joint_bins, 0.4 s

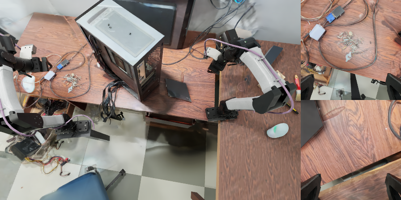R joints 13 73 71 -73 -4 -39, 240 -404 206, 23 13 -96, 79 -60 11, 80. L joints 13 75 90 -80 6 10, 274 518 292, 43 -1 -90, 2 -100 2, 90. Camera -192 -10 959, 32 -2 -95, -10 -99 -1

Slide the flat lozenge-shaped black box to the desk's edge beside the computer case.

176 155 118 140 134 84 229 128 128 128 128 128 128 255
